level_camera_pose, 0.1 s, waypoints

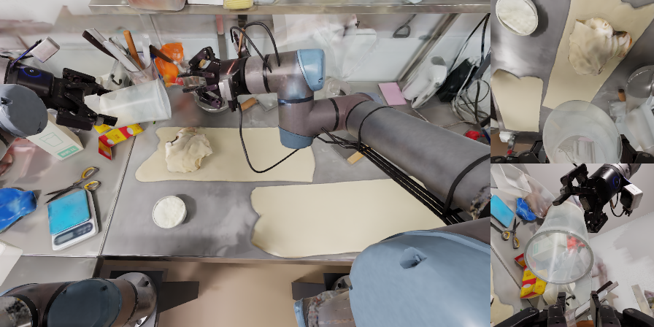R -149 392 431, -92 31 25, -17 -86 47, 30. L -312 402 357, 72 66 20, -28 1 96, 78. Camera 781, -1 89 46, 100 1 0
R463598358408531525483414547030 L422601339572566520472501596078

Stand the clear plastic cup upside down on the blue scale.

R463598358408531525483413547030 L412615339561578514456518588039
